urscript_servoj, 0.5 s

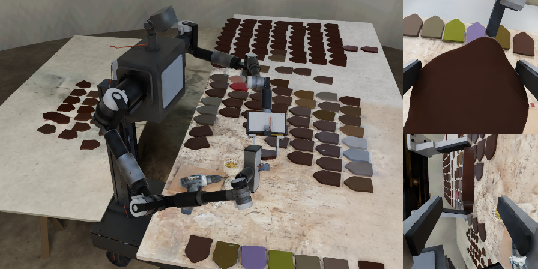R joints 148 -59 -101 -63 102 103 19, 569 -292 296, 3 93 -37, 10 -37 -92, 46. L joints 0 105 -8 -56 -88 49 2, 580 -232 287, 20 -71 -68, -96 -29 2, 78. Camera 792 -1535 1267, -28 77 -56, 94 34 0
servoj([2.5779, -1.0282, -1.7691, -1.0909, 1.7825, 1.8006, 0.3324]) # right
rq_move(111) # right
servoj([0.0073, 1.8396, -0.1433, -0.9829, -1.5300, 0.8633, 0.0327]) # left
rq_move(12) # left

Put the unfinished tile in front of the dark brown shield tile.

servoj([2.5638, -1.0704, -1.7878, -1.1161, 1.7582, 1.7551, 0.3470]) # right
rq_move(113) # right
rq_move(103) # left
